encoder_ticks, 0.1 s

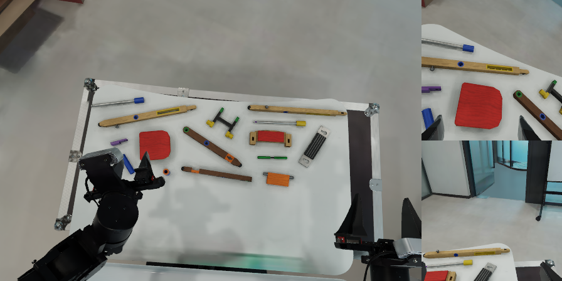R joints -2 1 1 -1 -1 4, 250 -306 235, 100 -1 -7, -2 -100 -6, 88. L joints -40 71 27 6 -35 -44, 305 173 164, 83 2 -56, 22 -93 29, 57. Camera 226 3 759, 22 1 -98, 7 -100 0
2026,2064,2062,2041,2035,2088,88,1592,2853,2352,2114,1647,1550,57

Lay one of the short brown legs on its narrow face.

2026,2064,2062,2041,2036,2088,88,1593,3107,2618,1859,1708,1270,39
